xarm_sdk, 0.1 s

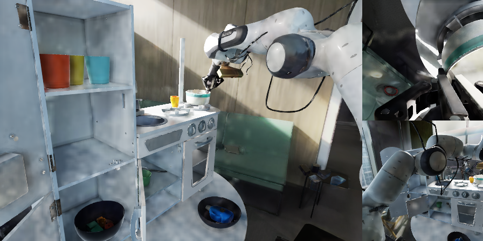R 785 -371 536, 46 -10 -88, 22 97 0, 6. Camera 56 490 677, 71 -66 -26, -67 -74 4
arm.set_servo_cartesian([784.6, -370.9, 535.7, 179.7, 27.9, 166.9])
arm.set_gripper_position(54)

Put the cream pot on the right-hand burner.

arm.set_gripper_position(25)
